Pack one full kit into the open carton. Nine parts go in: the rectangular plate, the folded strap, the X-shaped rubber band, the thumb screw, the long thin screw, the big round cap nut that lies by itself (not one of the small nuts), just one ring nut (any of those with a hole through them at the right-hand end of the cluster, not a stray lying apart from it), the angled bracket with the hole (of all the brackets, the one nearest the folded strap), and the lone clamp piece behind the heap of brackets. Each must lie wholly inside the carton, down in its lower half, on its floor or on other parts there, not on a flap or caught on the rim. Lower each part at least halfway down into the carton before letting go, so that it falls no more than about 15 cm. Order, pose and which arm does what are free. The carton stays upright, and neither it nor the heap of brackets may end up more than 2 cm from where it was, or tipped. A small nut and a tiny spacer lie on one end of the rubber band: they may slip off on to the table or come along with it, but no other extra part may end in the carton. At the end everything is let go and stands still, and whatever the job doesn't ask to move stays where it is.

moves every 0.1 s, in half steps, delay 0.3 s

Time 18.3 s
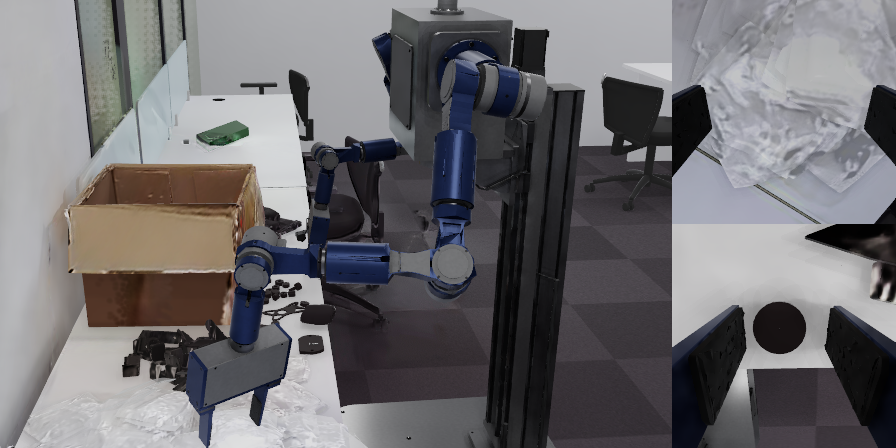C520 R483720746483599499495500600044e560637780 L459692521483597519578501563087e543618513 E500543

R500498500500500500487
R500500500500500500487
R500500500500500500487
R500500500500500500487
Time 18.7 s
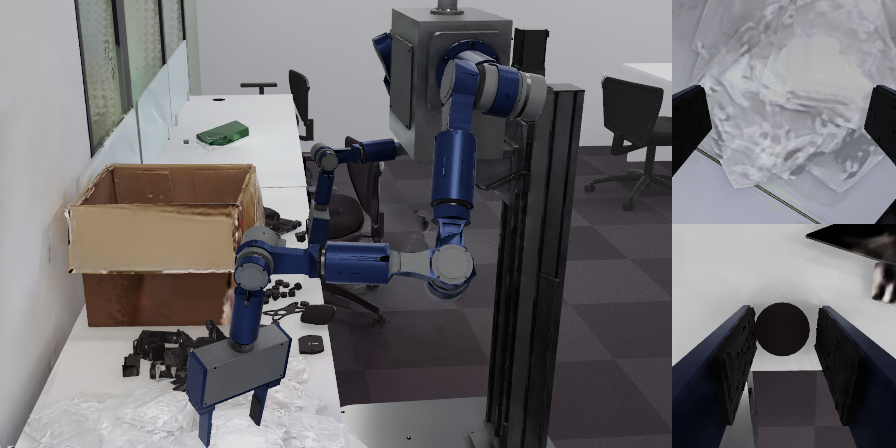C520 R483720746483599499494500600030e559637780 L459692521483597519578501562087e543618513 E500543

R500500500500500500493
R500500500500500500493
R502488500500500500493
R504478500
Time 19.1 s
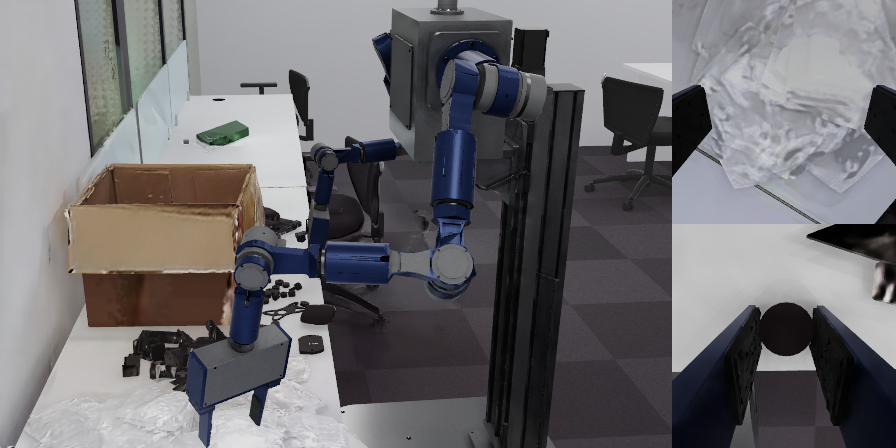C520 R483720746483599499494500600027e559637780 L459692521483597519578501562087e543618513 E500543

R504478500
R506478501
R506474501
R506474501
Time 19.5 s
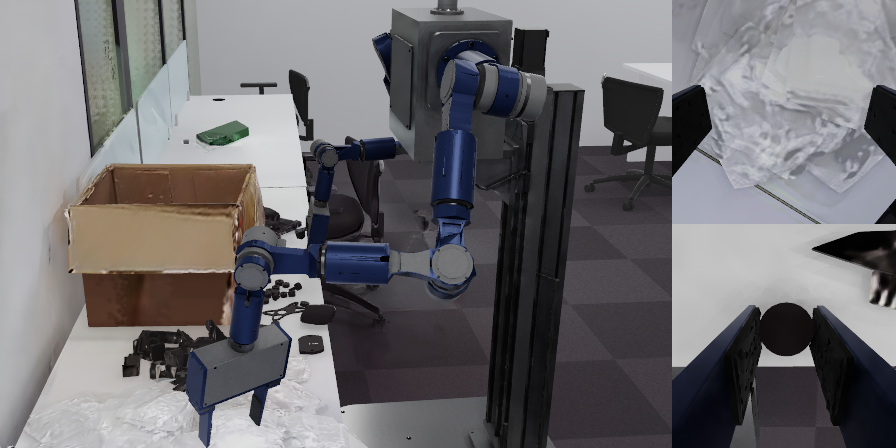C520 R483717745482598498494500600027e559637781 L459692521483597519578501562087e543618513 E500543

R504474500
R504482500
R502494500
hold
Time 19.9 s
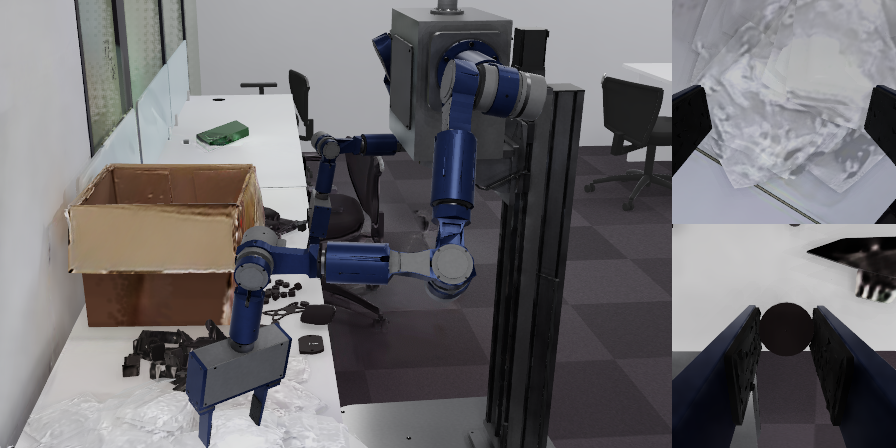C520 R484711745482598498494500600027e560636782 L459692521483597519578501562087e543618513 E500543

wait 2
R495494491498502500490e492502499
R482472466492502499490e472504501
R469444432482504500490e445506504
R462416407476504499490e423502505
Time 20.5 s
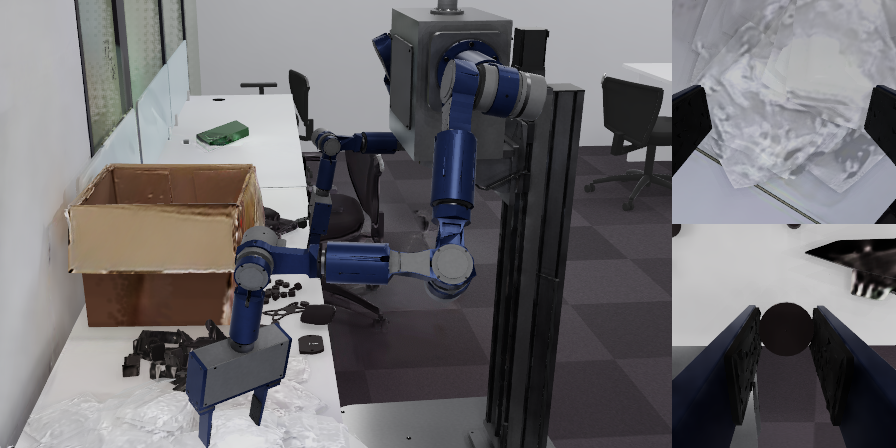C520 R485710745483598498494501600027e558636783 L459692521483597519578501562087e543618513 E500543

R469392398474500497490e401498507
R481374399474496495490e388488508
R502366414481494492490e378476509
R521368440489490491490e374464510
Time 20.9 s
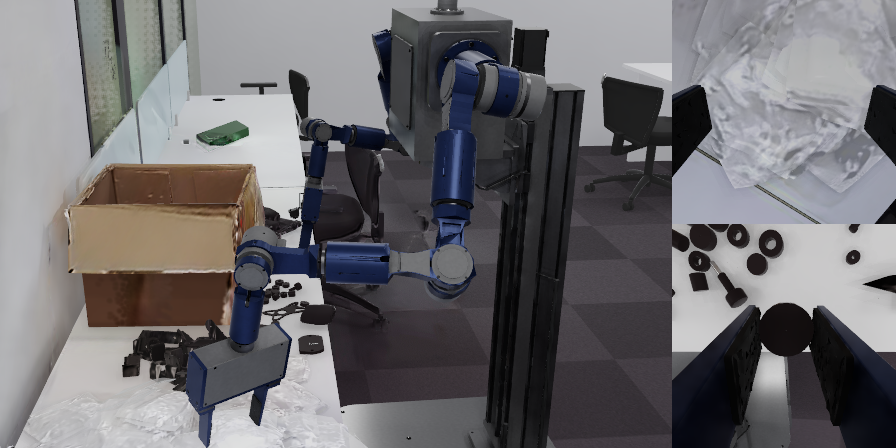C520 R479696730484598485497515599027e546636783 L459692521483597519578501562087e543618513 E500543

R535378472499486492490e380452511
R544394503509486493490e390444510
R545410529515486494490e402440509
R539426547518488498490e420440511
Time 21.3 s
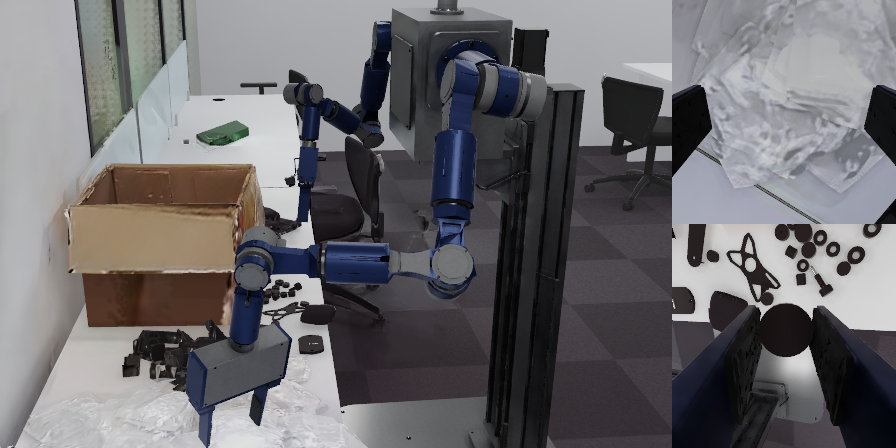C520 R482668714492596473494527596027e522630785 L459692521483597519578501563087e543618513 E500543

R530444554520492500490e436446511
R519460546518494502490e455456507
R509478531512496503490e475474505
R503492512e492490503
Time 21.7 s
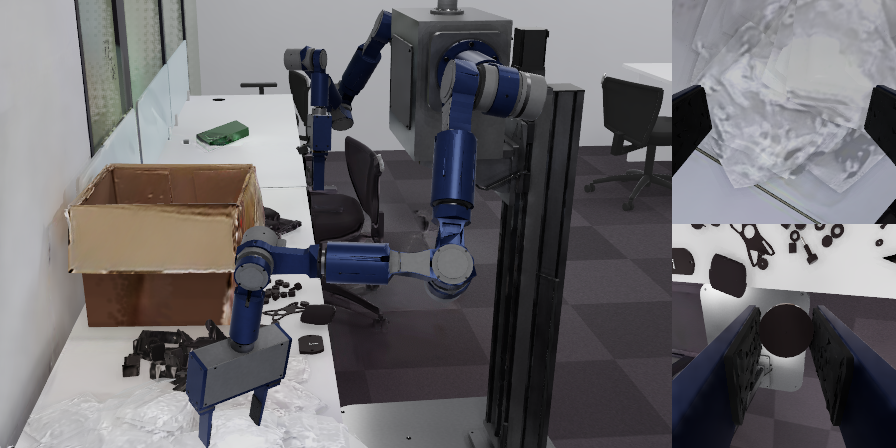C520 R491651720498599483487517598027e503619787 L459692521483597519578501563087e543618513 E500543

hold
hold
hold
hold
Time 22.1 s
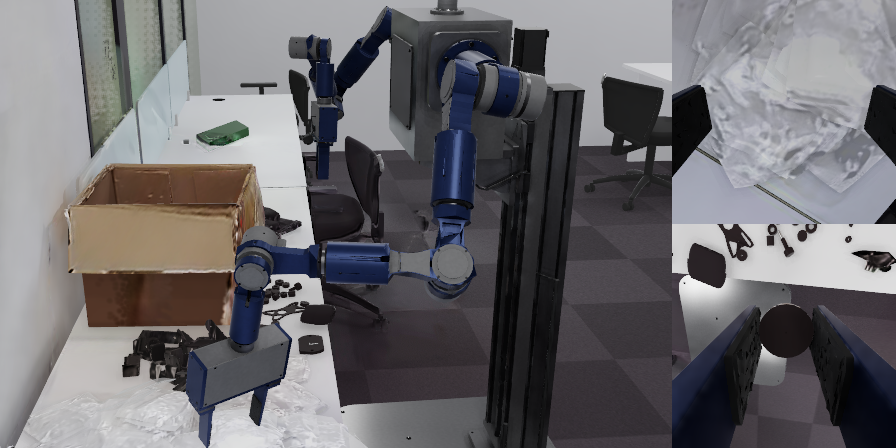C520 R493647725497599490485510598027e498614788 L459692521483597519578501563087e543618513 E500543

R485496492498502500490e496496500
R445484470491504505490e481486492
R396468444485504512490e462474482
R353452427482506518490e447460472
R324436422483506524490e438448465
R311424429485506528490e438440463
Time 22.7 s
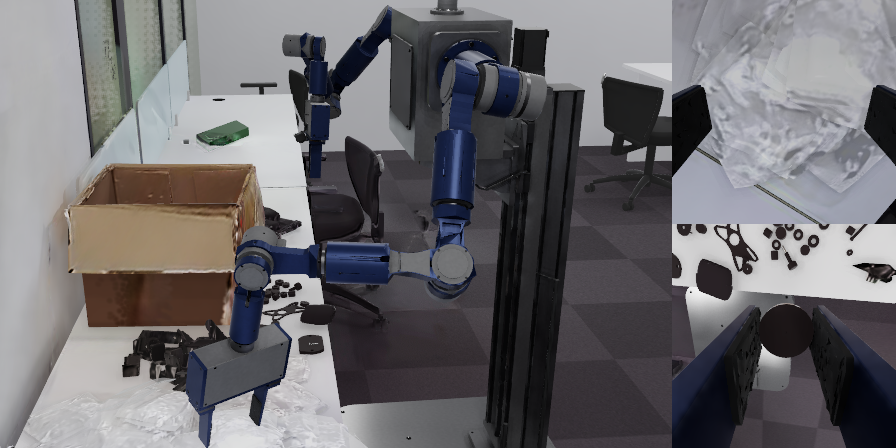C520 R485644722494599486487513598027e495611787 L459692521483597519578501562087e543618513 E500543

R317418443489506529490e445436466
R337420460493506527490e453438469
R372432474495504524490e466450476
R423456487498502516490e481468486
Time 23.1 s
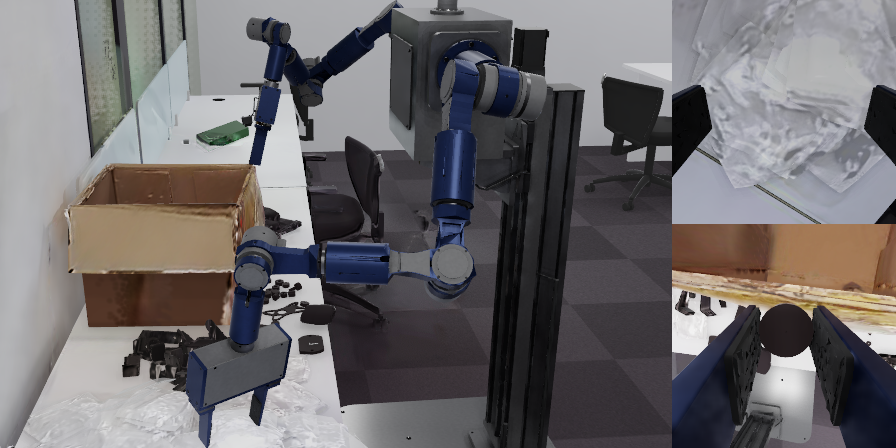C520 R448631707476594476487522597027e483601781 L459692521483597519578501562087e543618513 E500543

R472482495e492488495
R496498500
hold
hold
